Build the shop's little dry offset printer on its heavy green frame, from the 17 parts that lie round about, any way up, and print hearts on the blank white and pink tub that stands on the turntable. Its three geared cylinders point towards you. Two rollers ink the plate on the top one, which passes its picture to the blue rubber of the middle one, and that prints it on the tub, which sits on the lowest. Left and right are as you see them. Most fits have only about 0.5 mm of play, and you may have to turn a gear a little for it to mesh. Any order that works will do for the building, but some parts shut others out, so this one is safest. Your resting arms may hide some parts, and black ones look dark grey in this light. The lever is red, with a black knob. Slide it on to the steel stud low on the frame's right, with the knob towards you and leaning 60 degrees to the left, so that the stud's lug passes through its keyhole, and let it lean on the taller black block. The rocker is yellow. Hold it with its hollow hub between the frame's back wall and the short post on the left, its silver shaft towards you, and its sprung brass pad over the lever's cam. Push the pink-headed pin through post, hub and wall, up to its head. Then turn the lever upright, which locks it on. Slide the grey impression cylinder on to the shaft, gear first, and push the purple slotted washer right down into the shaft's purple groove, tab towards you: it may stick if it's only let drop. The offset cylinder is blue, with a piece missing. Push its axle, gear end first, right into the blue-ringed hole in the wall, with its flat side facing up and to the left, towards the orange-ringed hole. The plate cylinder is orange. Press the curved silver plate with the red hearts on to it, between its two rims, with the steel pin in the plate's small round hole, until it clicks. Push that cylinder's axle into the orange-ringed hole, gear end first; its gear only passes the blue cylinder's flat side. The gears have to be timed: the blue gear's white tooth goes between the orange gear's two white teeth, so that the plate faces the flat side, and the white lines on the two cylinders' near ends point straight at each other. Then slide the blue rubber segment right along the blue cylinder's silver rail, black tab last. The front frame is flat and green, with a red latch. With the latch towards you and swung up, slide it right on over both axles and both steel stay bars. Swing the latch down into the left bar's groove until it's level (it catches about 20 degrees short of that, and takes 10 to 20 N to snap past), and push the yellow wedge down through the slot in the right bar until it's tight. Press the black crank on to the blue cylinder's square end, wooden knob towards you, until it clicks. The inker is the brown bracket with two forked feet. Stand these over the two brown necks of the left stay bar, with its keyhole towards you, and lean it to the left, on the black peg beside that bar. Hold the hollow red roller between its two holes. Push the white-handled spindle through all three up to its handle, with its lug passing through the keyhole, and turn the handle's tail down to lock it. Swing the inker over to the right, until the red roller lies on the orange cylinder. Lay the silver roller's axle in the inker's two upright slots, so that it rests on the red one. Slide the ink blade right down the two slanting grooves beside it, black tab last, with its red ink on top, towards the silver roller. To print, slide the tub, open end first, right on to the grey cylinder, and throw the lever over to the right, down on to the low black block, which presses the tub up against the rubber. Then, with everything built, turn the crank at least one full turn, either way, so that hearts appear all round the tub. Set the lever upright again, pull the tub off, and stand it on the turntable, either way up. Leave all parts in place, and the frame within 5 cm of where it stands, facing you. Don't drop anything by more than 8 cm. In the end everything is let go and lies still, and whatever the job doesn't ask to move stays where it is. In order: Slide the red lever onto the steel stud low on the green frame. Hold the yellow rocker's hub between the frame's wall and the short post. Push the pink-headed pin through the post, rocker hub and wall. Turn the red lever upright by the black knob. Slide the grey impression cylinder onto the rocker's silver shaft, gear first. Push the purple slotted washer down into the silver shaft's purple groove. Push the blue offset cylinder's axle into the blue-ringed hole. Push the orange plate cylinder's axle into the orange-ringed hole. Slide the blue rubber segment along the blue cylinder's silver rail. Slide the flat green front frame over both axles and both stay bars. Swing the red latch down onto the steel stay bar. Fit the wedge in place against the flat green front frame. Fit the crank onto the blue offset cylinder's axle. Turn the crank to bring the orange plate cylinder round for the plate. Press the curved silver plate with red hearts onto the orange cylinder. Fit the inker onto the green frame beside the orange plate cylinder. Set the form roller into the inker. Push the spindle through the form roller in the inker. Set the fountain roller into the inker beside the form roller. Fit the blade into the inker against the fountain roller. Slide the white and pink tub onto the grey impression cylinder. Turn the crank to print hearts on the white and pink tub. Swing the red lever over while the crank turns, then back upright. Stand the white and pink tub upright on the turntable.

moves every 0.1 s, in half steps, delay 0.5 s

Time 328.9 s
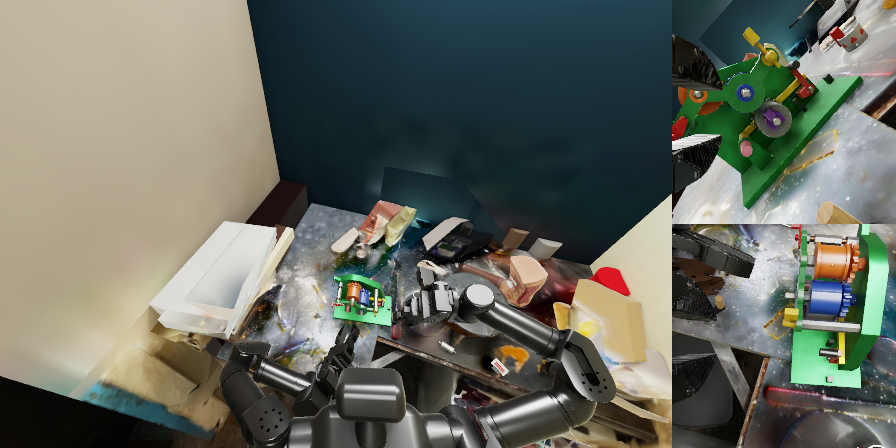C545 R555734356469594515594532493030e640674296 L514764365528538588423564496041e419736321

L510498485481502504500
L509496488481500504500
L506510475468498510500
L509496488481500504500
L509498488481500504500
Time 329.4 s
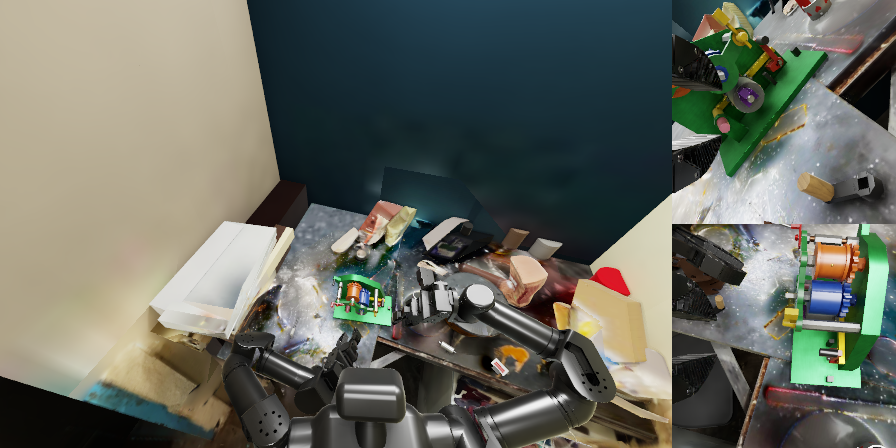C545 R555734356469594515594532493030e640674296 L515768359521564574417551480041e422731326

L506510478469498507500
L507498489480498502500e518462522
L507500491480496502500e516458523
L505508481471496506500
L506500490482498501500
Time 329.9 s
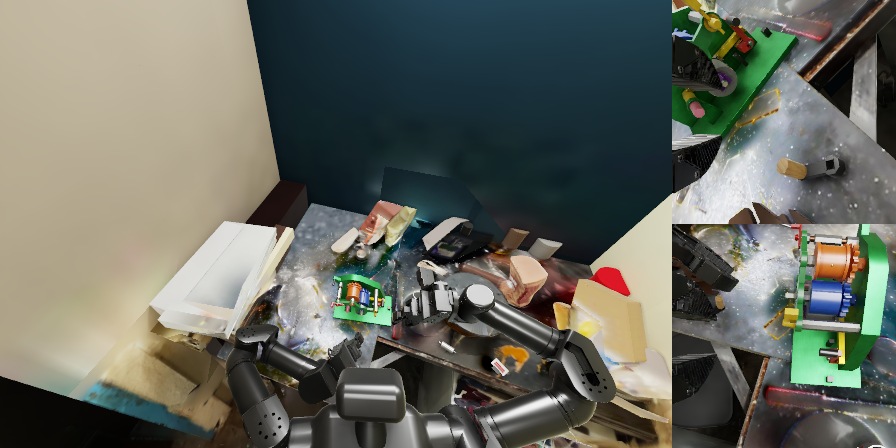C545 R555734356469594515594532493030e640674296 L516770354517579559414541470041e426727330

L507500491484496500500e509474511
L505510481474494504500e513472513
L506502490479496503500
L507502491481496500500
L507506489481494500500e505486504
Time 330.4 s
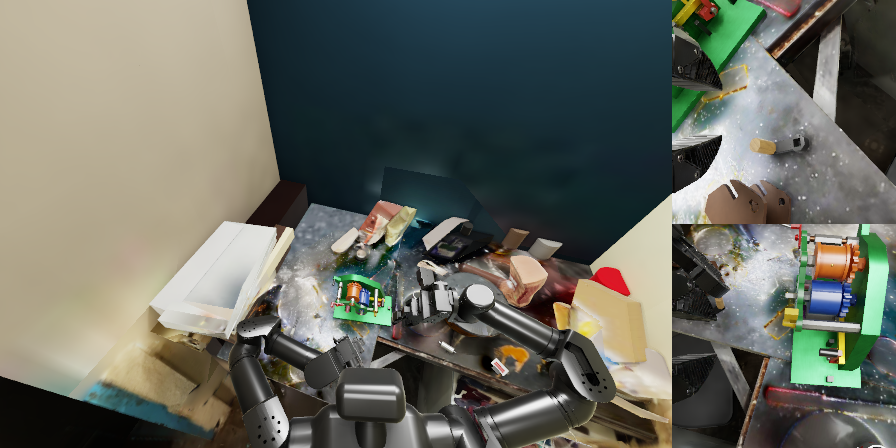C545 R555734356469594515594532493030e640674296 L517772350512590542414530460041e429721334

L506506490481494500500e507478508
L504500495484496500500
L504502495486496499500
L505504492487494498500
L501506490487494501500e503480505
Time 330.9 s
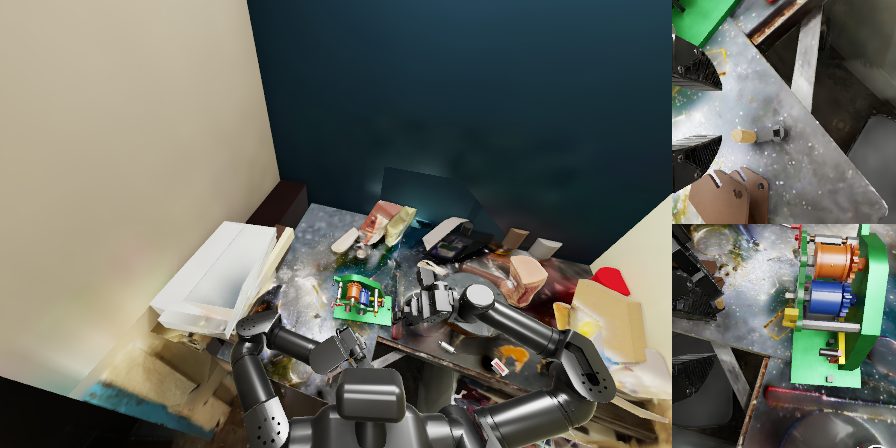C545 R555734356469594515594532493030e640674296 L518775344509597521415518450041e430719335

L502504492488496500500e504474507
L502500499493496500500
L502502496491496501500
L502502496493498500500
L503502493493498500500e502486503
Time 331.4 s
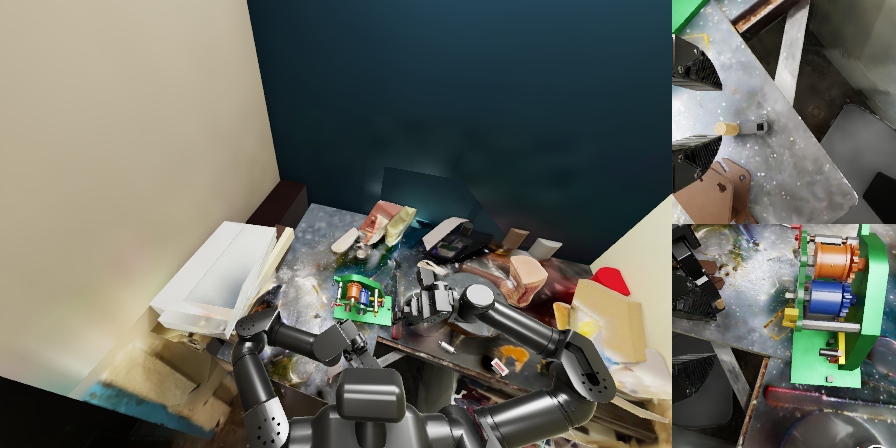C545 R555734356469594515594532493030e640674296 L518776341508599507417511445041e431717336

L502504492491496501500e502484503
L500502500493496500500
L502502496493498500500
L502502496491496501500
L503504493490496499500
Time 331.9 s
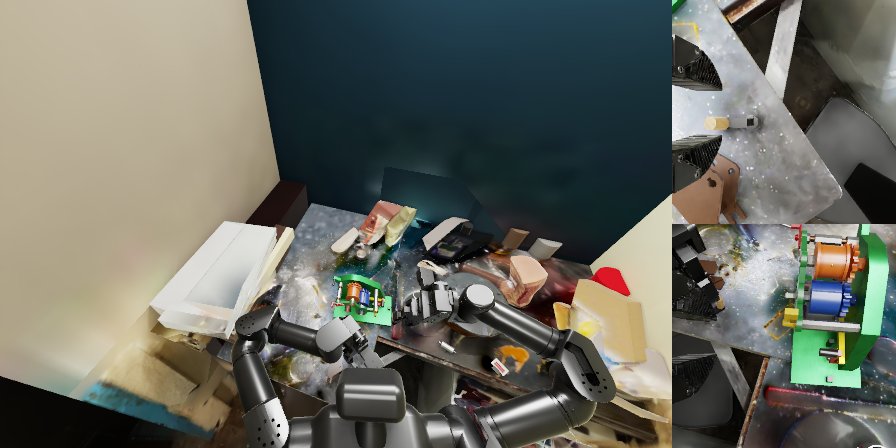C545 R555734356469594515594532493030e640674296 L519777340508600499419507442041e432715336

L503504493490496499500e501494502
L502504492490496499500e501490502
hold
hold
hold
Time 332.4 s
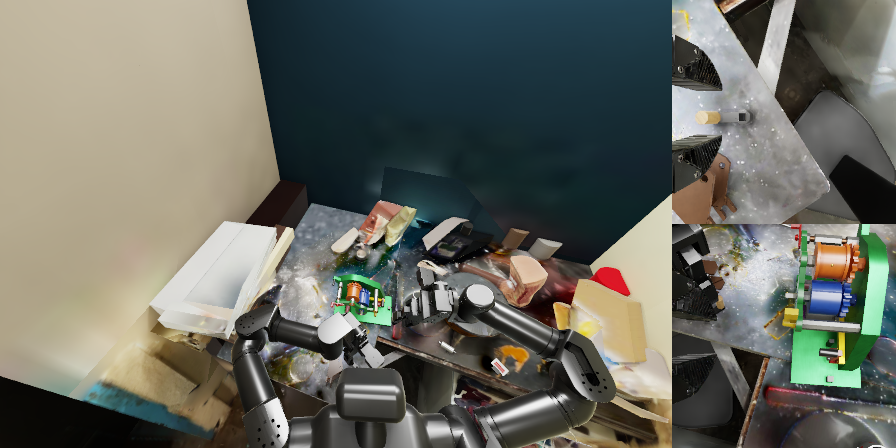C545 R555734356469594515594532493030e640674296 L519777339508599493421502439041e432714337

hold
hold
L502512499
L501524497
L501524495
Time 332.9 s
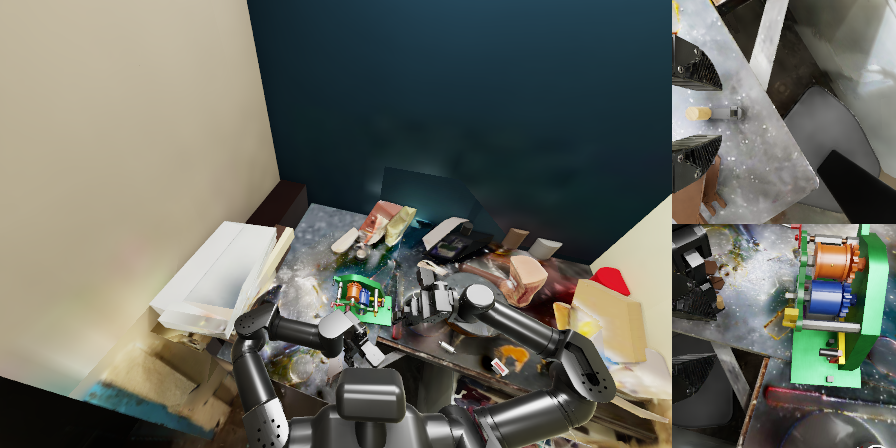C545 R555734356469594515594532493030e640674296 L519778338509599488422500438041e432714337

L501526495
L501528495
L502528492
L503526493
L503524493
L501516495
L501514495
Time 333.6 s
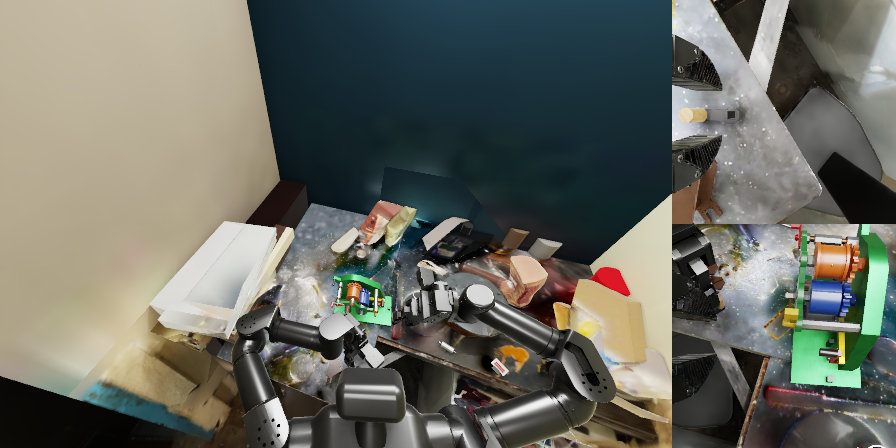C545 R555734356469594515594532493030e640674296 L519783338509599489422500437041e432716336

L502516496
L504516495
L504514495
L502514496
L502514496
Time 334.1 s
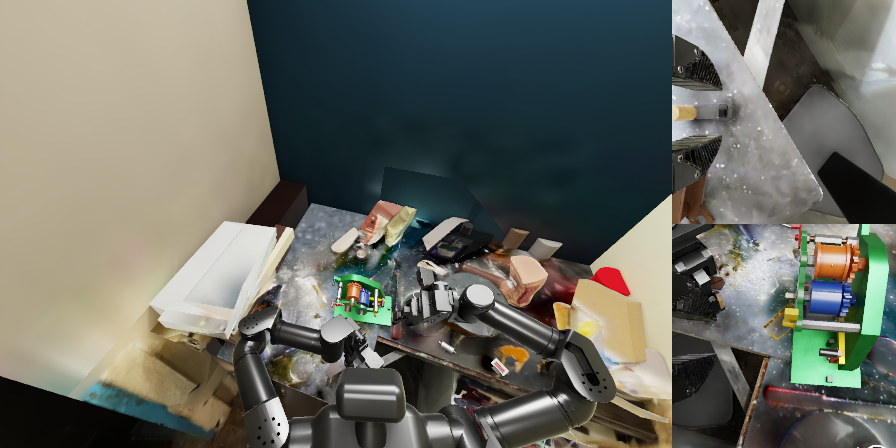C545 R555734356469594515594532493030e640674296 L520788337509599489422500437041e432718336

L502512496
L502510496
L502510496
L502510496
L502508496
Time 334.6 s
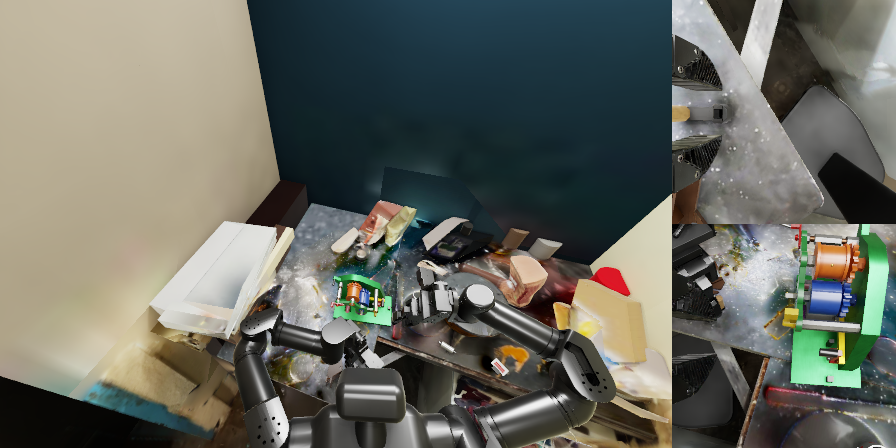C545 R555734356469594515594532493030e640674296 L520791336509599489422500437041e433720336

L502508496
L502508496
L502508496
L502508496
L502508496
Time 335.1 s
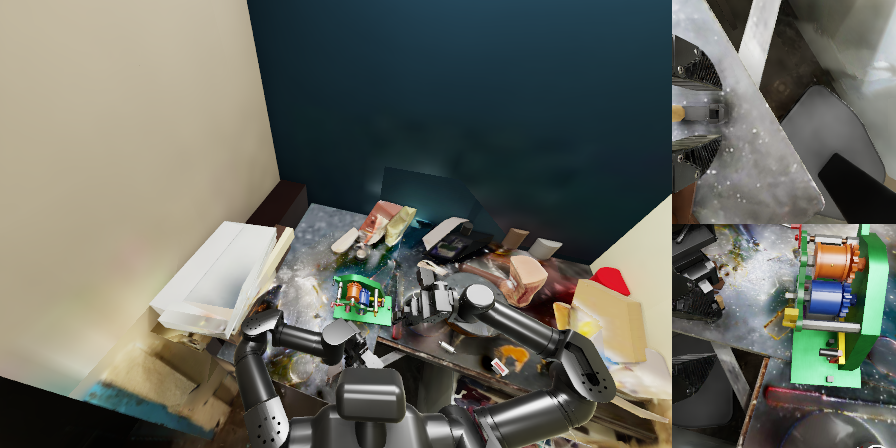C545 R555734356469594515594532493030e640674296 L520793336509599489422500437041e433721336

L502510496
L502510496
L502508496
L503504498
L503502498
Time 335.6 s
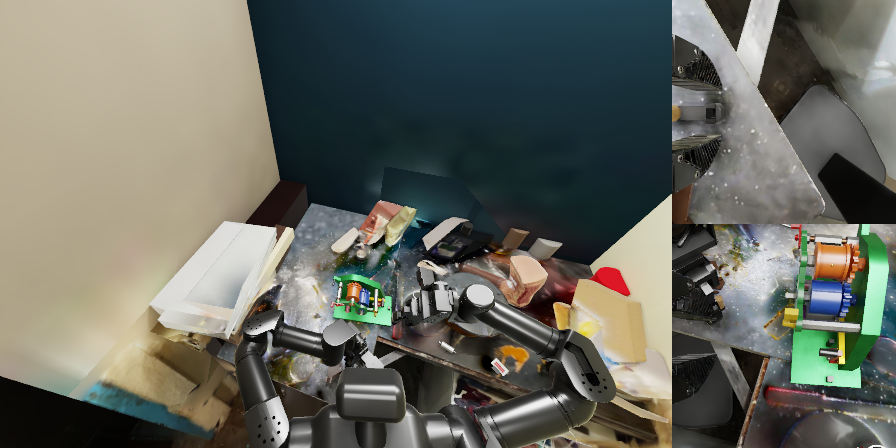C545 R555734356469594515594532493030e640674296 L520795336509599489422500437041e433722336

hold
hold
hold
hold
hold
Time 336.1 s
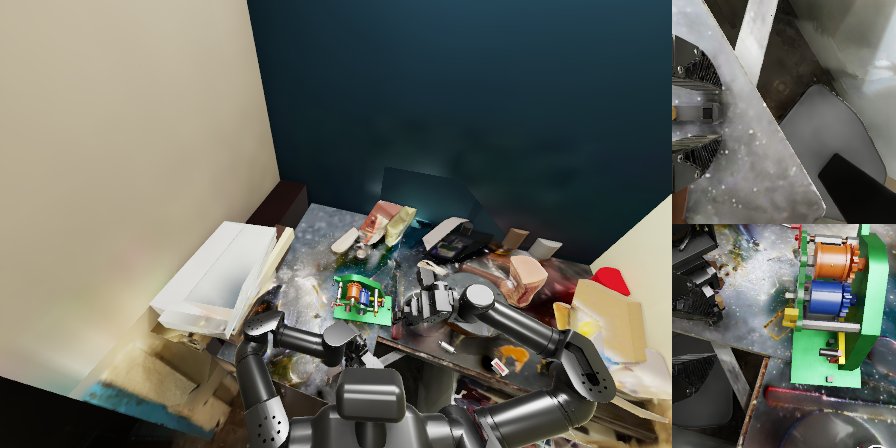C545 R555734356469594515594532493030e640674296 L521796336509599488422500437041e433722336

hold
L500500500498500501460
L500500500498500501460
L499500498498500501470
L499500498500500500482
L499500498500500500482
L499500498500500500482
hold
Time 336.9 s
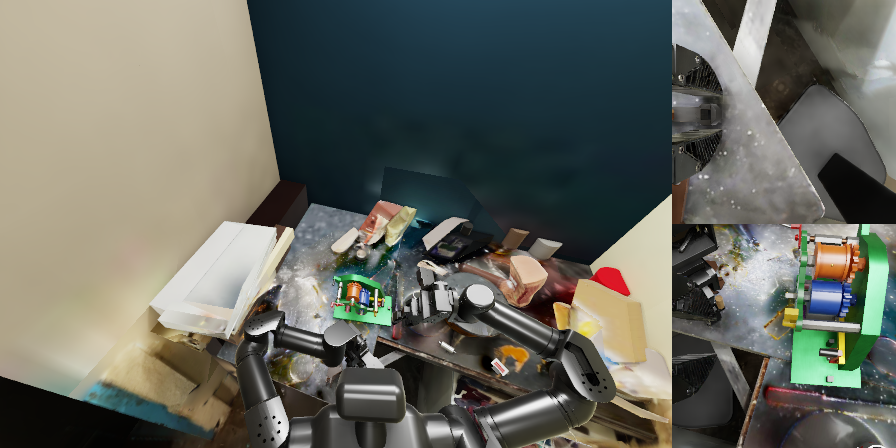C545 R555734356469594515594532493030e640674296 L521797336509599488422499437019e434722336

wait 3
L500482500
L500464500
L500440504
L501424506
L504448507
L503482505
hold
hold
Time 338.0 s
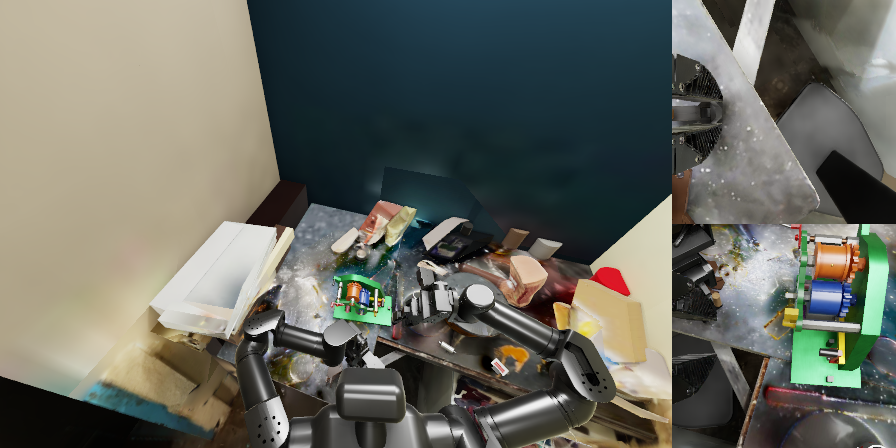C545 R555734356469594515594532493030e640674296 L520791335508599487422498438019e434721336

L502500499e500500500
L507502500501498497490e500500500
L518506503502498492490e500502500
L525510503504498488490e499506498
L533512504505496485490e499508498
L537514504506494483490e499510498
L541514506508492479490e498512497
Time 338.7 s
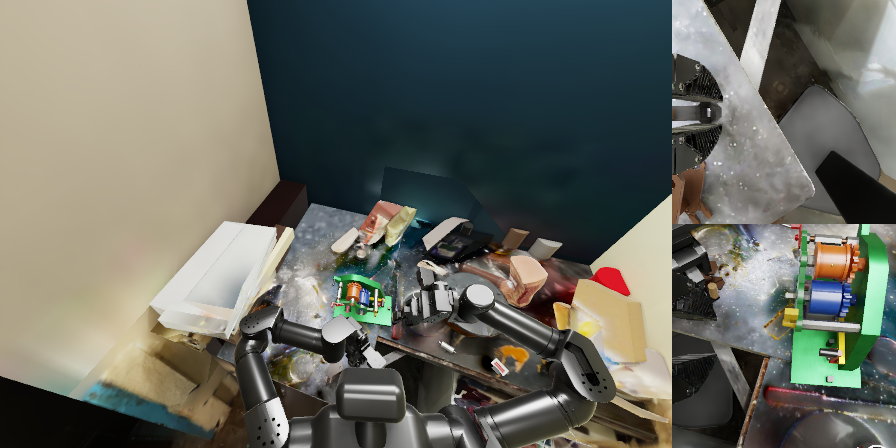C545 R555734356469594515594532493030e640674296 L521784336510599488423500437019e434717337

L544512507508492479490e498512497
L544512511510490478490e500514496
L547510512511488475490e500514496
L546506510511488475490e500516496
L543502514512488474490e500516496
